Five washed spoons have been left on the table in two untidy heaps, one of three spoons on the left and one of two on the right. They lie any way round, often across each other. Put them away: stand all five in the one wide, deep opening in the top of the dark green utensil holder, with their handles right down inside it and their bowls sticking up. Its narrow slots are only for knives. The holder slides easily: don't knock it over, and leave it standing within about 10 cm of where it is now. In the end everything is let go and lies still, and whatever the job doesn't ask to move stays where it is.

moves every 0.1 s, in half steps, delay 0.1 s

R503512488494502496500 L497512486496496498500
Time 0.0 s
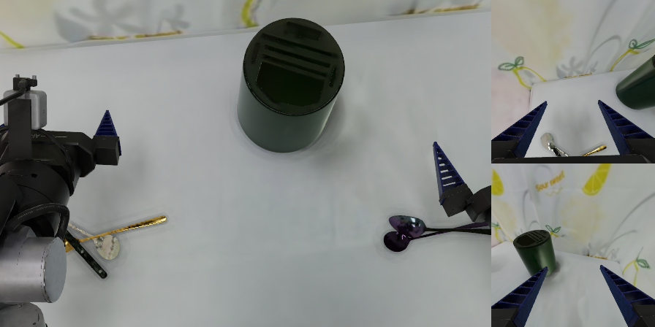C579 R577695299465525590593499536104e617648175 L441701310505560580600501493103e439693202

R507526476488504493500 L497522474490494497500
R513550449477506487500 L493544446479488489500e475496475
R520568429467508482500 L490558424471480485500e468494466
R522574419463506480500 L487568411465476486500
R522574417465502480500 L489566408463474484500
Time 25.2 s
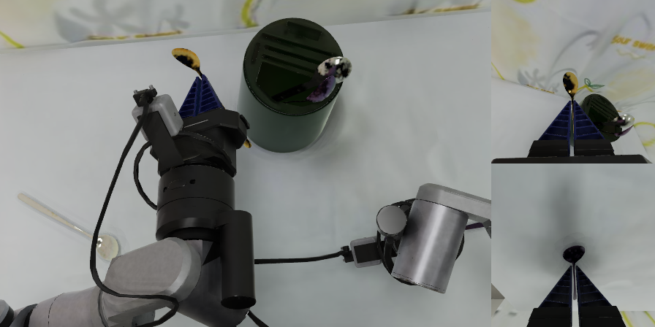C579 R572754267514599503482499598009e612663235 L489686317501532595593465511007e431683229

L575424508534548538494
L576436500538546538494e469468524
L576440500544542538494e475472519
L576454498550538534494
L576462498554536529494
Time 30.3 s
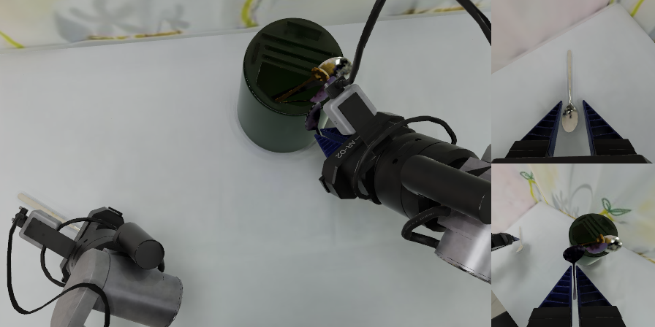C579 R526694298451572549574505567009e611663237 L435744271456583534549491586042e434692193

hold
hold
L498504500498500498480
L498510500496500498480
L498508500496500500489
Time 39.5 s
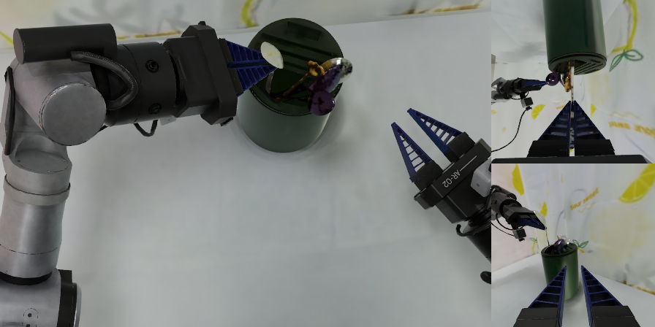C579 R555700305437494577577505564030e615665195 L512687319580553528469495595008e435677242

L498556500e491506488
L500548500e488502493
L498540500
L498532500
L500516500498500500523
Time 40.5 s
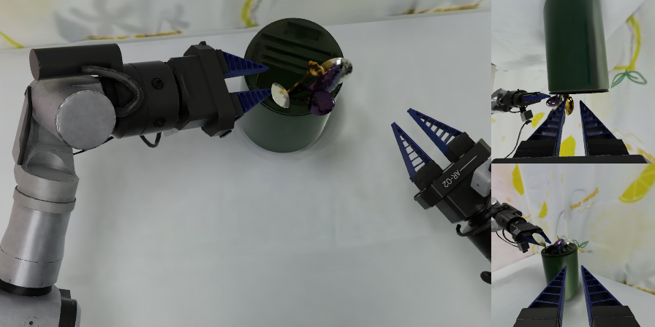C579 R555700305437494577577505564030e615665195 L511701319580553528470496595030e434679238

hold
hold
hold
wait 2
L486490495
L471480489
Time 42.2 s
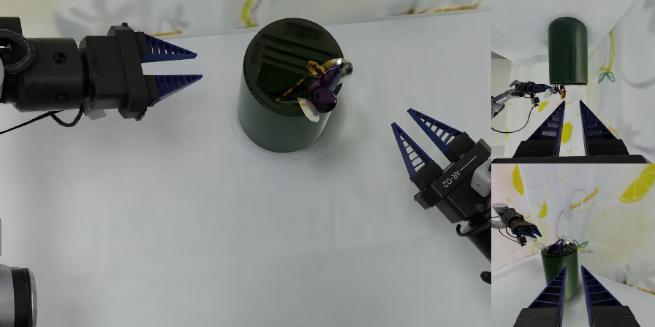C579 R555700305437494577577505564030e615665195 L486695322585548520476502597030e425670244

hold
hold
hold
hold
hold
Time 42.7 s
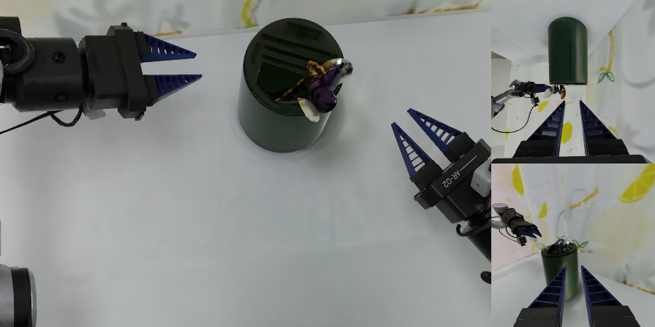C579 R555700305437494577577505564030e615665195 L486695322585548520476503597030e425670244

hold
hold
hold
hold
hold
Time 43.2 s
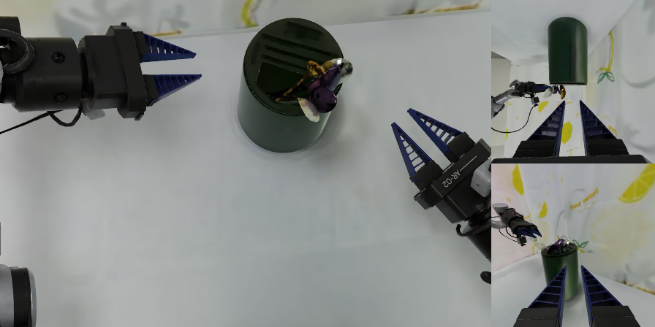C579 R555700305437494577577505564030e615665195 L486695322585548520476503597030e425670244

done
